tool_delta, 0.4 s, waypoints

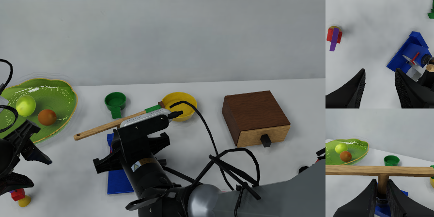R -97 437 354, -41 27 87, 90 1 43, 14. L -241 420 260, 32 90 28, 61 -43 67, 42. Camera 540, -2 72 69, 100 3 0

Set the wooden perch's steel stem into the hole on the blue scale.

R500497500468500509486 L502499497501500499501
